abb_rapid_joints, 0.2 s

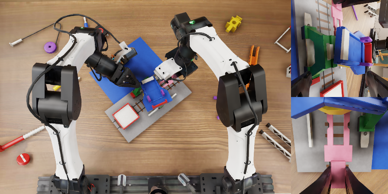R joints 19 128 104 -70 -14 -110, 378 -76 72, -15 21 -97, 79 61 1, 17. L joints -7 129 95 -77 54 48, 341 69 102, -30 -79 -54, -53 -33 78, 68. Camera 29 21 890, 31 1 -95, -1 -100 -1
T_ROB_R: MoveAbsJ [19.0,128.1,104.0,-70.0,-13.9,-109.8], vmax, fine, tool0;
T_ROB_R: g_MoveTo 17.3;
T_ROB_L: MoveAbsJ [-7.3,129.4,94.9,-76.8,54.2,47.6], vmax, fine, tool0;
T_ROB_L: g_MoveTo 68.1;

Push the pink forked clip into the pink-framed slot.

T_ROB_R: MoveAbsJ [19.4,127.9,103.1,-69.4,-13.6,-108.7], vmax, fine, tool0;
T_ROB_R: g_MoveTo 0.0;
T_ROB_L: g_MoveTo 67.6;
